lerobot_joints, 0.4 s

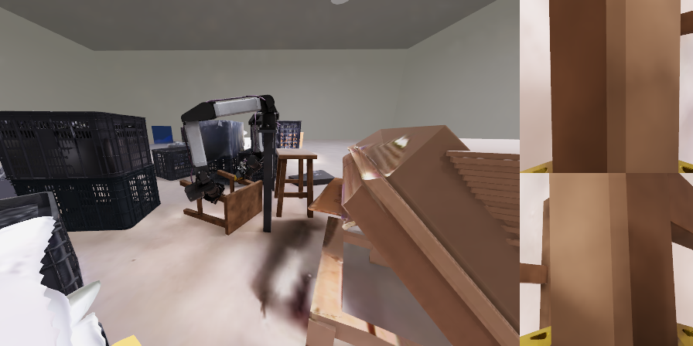R joints 74 189 92 39 45 103, 227 47 197, 78 15 -61, -37 -68 -64, 41. L joints 27 190 93 -14 49 52, 278 307 190, 13 -78 -61, -33 -62 71, 41. Camera -48 1111 545, 11 -96 -26, -99 -11 0
{"right_j1.pos": 73.6, "right_j2.pos": 189.4, "right_j3.pos": 91.9, "right_j4.pos": 38.5, "right_j5.pos": 44.5, "right_j6.pos": 102.8, "right_grip.pos": 43, "left_j1.pos": 26.5, "left_j2.pos": 189.9, "left_j3.pos": 93.3, "left_j4.pos": -14.1, "left_j5.pos": 48.9, "left_j6.pos": 51.7, "left_grip.pos": 43}

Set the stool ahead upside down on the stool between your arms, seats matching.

{"right_j1.pos": 74.0, "right_j2.pos": 193.9, "right_j3.pos": 96.5, "right_j4.pos": 43.6, "right_j5.pos": 45.1, "right_j6.pos": 103.0, "right_grip.pos": 0, "left_j1.pos": 27.6, "left_j2.pos": 192.0, "left_j3.pos": 96.3, "left_j4.pos": -11.3, "left_j5.pos": 53.1, "left_j6.pos": 51.4, "left_grip.pos": 0}
